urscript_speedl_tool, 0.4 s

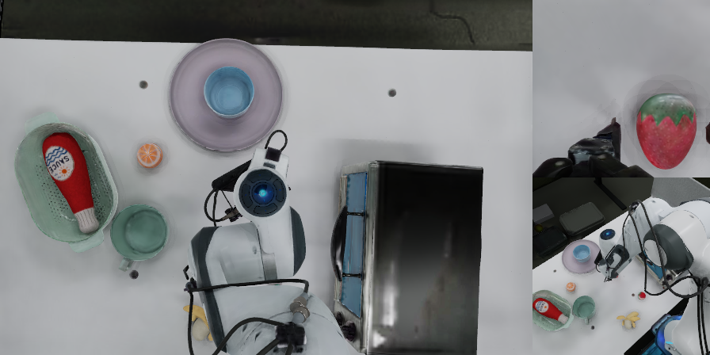R 10 1034 -2, 0 100 0, 87 0 49, 68. Camera 1061, 3 100 5, 100 -3 0

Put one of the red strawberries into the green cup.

speedl(in_tool([-0.001, 0.001, 0.008, -0.01, 0.01, 0.00]), a=5)
rq_move(180)
